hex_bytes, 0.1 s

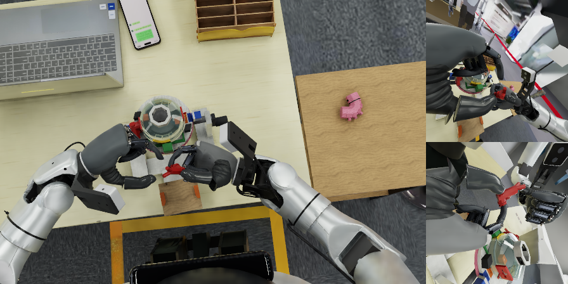R -65 957 143, -80 -42 -44, -60 51 61, 24, tips 66 97 112, 67 125 144, 46 91 76, 21 106 83, 1 113 79. L -109 915 142, 89 42 -19, -37 40 -84, 34, tips 60 -105 104, 57 -139 125, 32 -104 59, 13 -114 66, -8 -116 61. Camera 1233, 0 98 20, 100 0 0

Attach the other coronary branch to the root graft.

8048008028127F8803FFF8008008008008008008008008008008008008008008008027FE8078087F6804A57800800800800800800800800800800800800800800800
